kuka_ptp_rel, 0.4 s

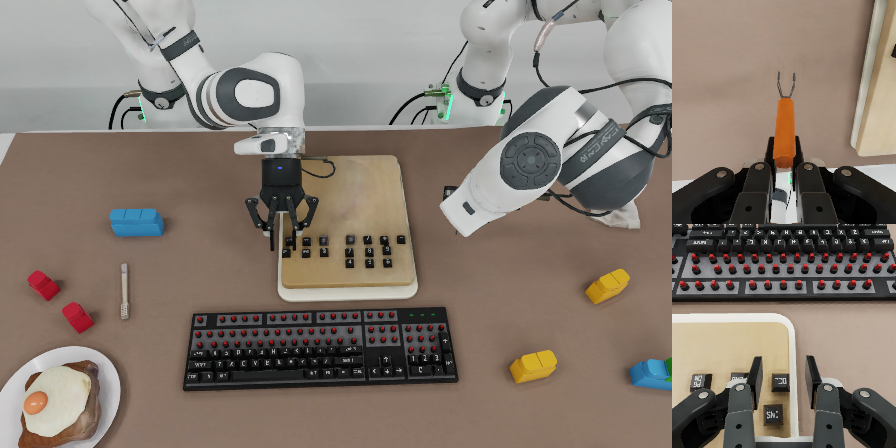R joints -21 15 57 -134 -103 144 122, 520 -94 66, 74 -1 -68, -1 -100 0, 38. L joints 39 58 -86 -93 41 71 -39, 487 261 135, -49 10 -87, -19 -98 -1, 13. Camera 1059 -31 876, -58 4 -81, 4 100 2

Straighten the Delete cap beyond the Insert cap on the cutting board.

R: PTP_REL {A1 0.32, A2 0.92, A3 -0.27, A4 0.11, A5 -0.96, A6 -0.64, A7 0.57}
R: GRIP(38.1)
L: PTP_REL {A1 6.89, A2 -0.39, A3 -2.69, A4 -10.23, A5 -0.65, A6 4.00, A7 -2.08}
L: GRIP(0.0)
